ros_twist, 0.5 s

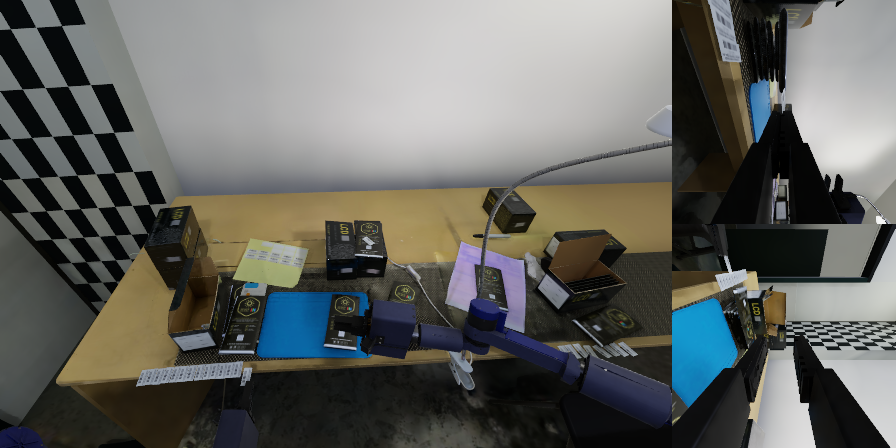R 518 -9 175, 15 99 0, 0 0 100, 19. L 430 190 55, 100 1 0, -1 1 100, 0. Base. Camera 170 0 744, 77 0 -64, 1 -100 1

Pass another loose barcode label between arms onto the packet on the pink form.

right_twist: {linear: {x: -0.001, y: 0.000, z: 0.000}, angular: {x: 0.00, y: 0.00, z: 0.00}}
right_gripper: {position: 0.020}
left_twist: {linear: {x: 0.114, y: -0.183, z: 0.149}, angular: {x: -0.39, y: -0.31, z: -1.10}}
left_gripper: {position: 0.000}
cmd_vel: {linear: {x: 0.000, y: 0.000}, angular: {z: 0.000}}
